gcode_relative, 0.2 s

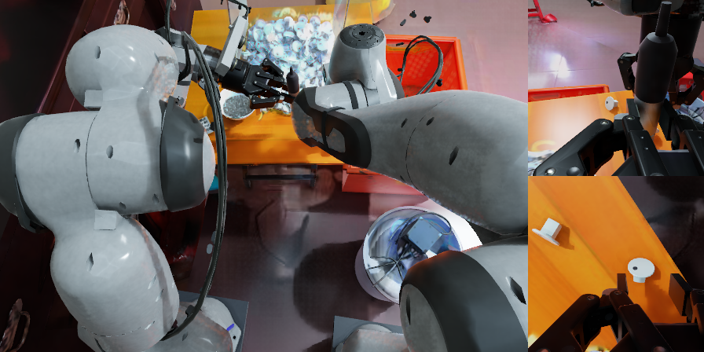R 488 -64 557, 0 0 -100, -87 49 0, 46. L 542 53 660, -9 -96 -27, -100 9 0, 26. Camera 65 1 1310, 37 12 -92, 15 -99 -7

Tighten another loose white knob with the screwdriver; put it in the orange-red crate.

T1 G91 G1 X0.0 Y-0.1 Z-1.3 A0.0 B0.0 C-0.1 S45.8
T2 G91 G1 X0.0 Y0.0 Z0.0 A0.0 B0.0 C0.0 S0.0
